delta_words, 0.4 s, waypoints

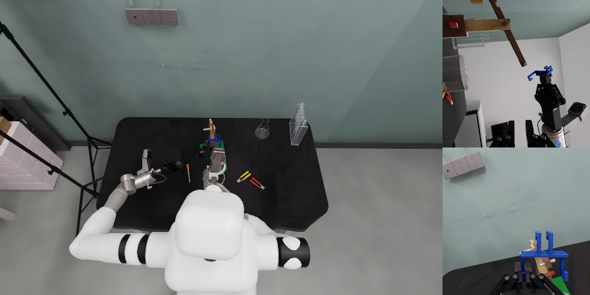R -41 936 589, -9 10 99, 95 30 6, 5. L -177 1048 545, 92 -25 31, -24 -97 -8, 15. Camera 1243, 1 85 52, 100 -2 0

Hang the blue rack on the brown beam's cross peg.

R right 3 down 40 away 2 tipnear 2 tipleft 1 close 5 L right 0 open 1
